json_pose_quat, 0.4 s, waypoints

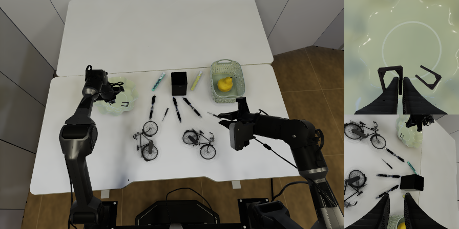R 267 -142 344, 43 62 -65, 75 15 64, 14. L 491 301 63, 7 -2 -100, 36 -93 4, 3. Camera 3 14 960, 42 0 -91, -1 -100 -1
{"right": {"position": [0.267, -0.142, 0.344], "rotation": [0.011, 0.502, 0.758, 0.417], "gripper": 0.014}, "left": {"position": [0.491, 0.301, 0.063], "rotation": [0.015, 0.982, 0.184, 0.035], "gripper": 0.003}}

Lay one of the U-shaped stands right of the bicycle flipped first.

{"right": {"rotation": [0.010, 0.501, 0.759, 0.416], "gripper": 0.016}, "left": {"position": [0.468, 0.232, 0.111], "rotation": [0.024, 0.971, 0.230, 0.062], "gripper": 0.000}}
